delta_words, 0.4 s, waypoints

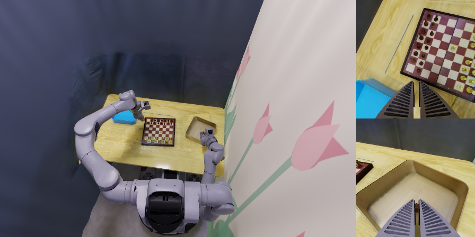R 215 1297 728, -15 66 74, 98 0 19, 8. L -224 1234 805, 13 97 18, 31 14 -94, 11. Camera 1333, 2 83 55, 100 -3 0

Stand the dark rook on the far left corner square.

R up 38 near 1 tipaway 3 close 4 L right 0 tipaway 0 open 2
